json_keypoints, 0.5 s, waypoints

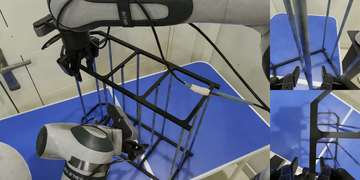R 518 50 403, -2 -2 -100, 39 -92 1, 49. L 333 -40 202, 0 -76 -65, -100 0 0, 50. Camera -6 185 888, 58 -35 -73, -51 -86 0
{"right": {"points": [520.3, 51.7, 523.1, 504.3, 81.6, 402.9, 531.7, 17.8, 403.4]}, "left": {"points": [333.2, 51.3, 279.3, 297.9, -40.0, 201.6, 367.7, -40.2, 201.4]}}

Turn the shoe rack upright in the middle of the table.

{"right": {"points": [513.4, 42.9, 517.1, 509.8, 52.6, 397.1, 517.6, 34.2, 397.1]}, "left": {"points": [333.2, 48.6, 277.9, 323.7, -43.3, 200.7, 343.7, -43.2, 200.7]}}
